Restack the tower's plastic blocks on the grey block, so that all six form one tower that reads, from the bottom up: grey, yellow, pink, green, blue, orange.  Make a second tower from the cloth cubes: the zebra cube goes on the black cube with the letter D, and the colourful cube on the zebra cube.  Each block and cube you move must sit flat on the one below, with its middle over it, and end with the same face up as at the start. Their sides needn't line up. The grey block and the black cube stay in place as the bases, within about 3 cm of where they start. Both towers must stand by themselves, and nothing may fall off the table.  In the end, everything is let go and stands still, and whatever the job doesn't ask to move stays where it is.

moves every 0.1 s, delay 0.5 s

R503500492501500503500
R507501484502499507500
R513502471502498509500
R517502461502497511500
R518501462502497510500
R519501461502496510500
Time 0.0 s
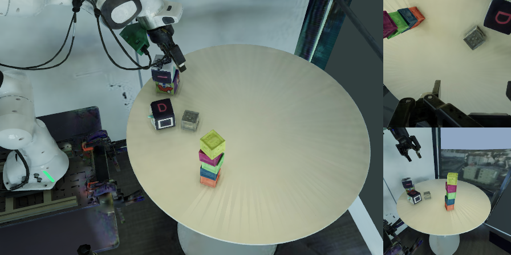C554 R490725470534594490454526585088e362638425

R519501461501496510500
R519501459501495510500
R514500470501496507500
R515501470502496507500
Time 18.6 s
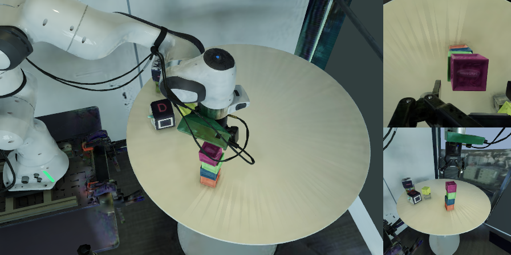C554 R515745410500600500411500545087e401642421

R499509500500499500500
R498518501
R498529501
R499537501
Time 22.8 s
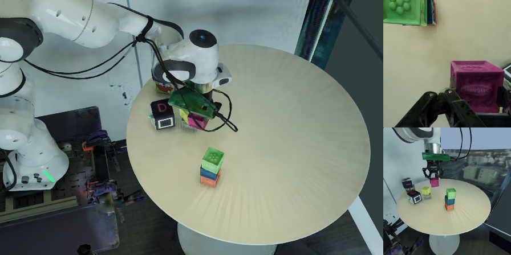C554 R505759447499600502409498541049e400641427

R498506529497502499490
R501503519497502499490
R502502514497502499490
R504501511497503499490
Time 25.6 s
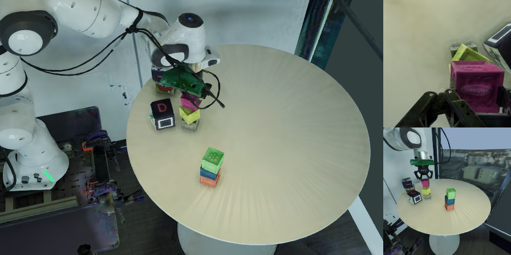C554 R500767471500600500410500544049e403643433

hold
R502505501
R503510502
R503514502
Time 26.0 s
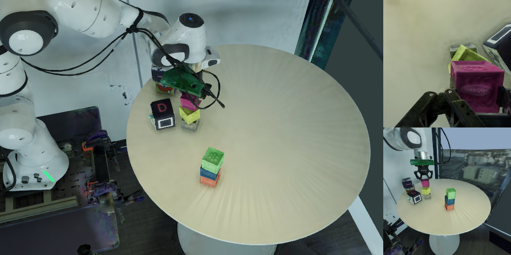C554 R500767472500600500410500544049e403643433

R504517502
R505515502
R506513503
R506509503
R506507503
R506505503501500497538
R506504503501500497538
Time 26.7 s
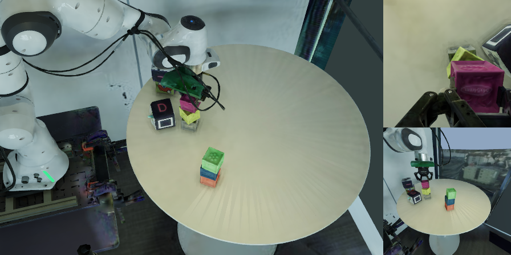C554 R499771471498600499410498544049e405644434

R506504502501500497538
R506503502501500497531
R506503502501500497522
R504503502501500498513
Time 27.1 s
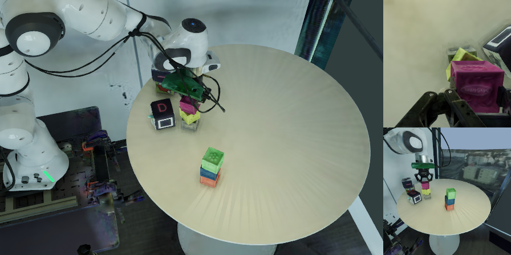C554 R499773471497600499410498544049e406644434

R502503501500500499505
hold
hold
hold
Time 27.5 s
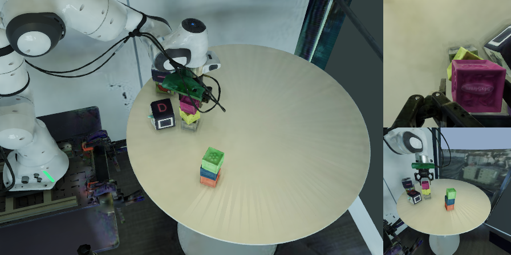C554 R500773472499600500410499543083e407644434

hold
hold
hold
hold
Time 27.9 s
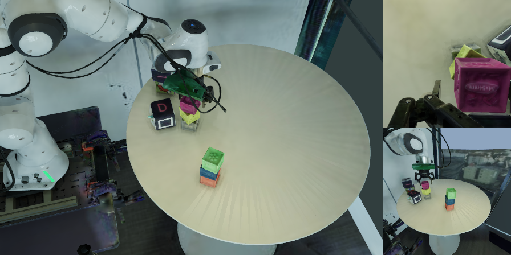C554 R501774472500600500410500543088e407645434

R497488499
R494478498
R492466501
R489458505500498500500
R480460517500496501500
